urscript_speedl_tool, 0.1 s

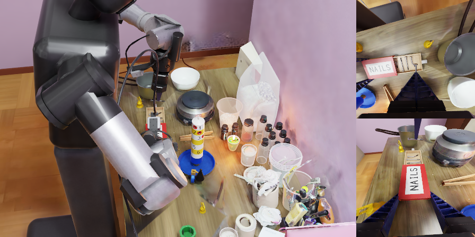R -77 1094 1068, -5 57 82, 100 0 6, 76. L -75 1031 1244, -18 98 2, 6 -1 100, 3. Camera 1110, 0 67 74, 100 0 0

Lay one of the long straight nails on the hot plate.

speedl(in_tool([0.000, 0.000, 0.000, 0.00, 0.00, 0.00]), a=5) # right
rq_move(169) # right
speedl(in_tool([-0.104, 0.003, -0.098, -0.08, -0.14, 0.65]), a=5) # left
rq_move(255) # left
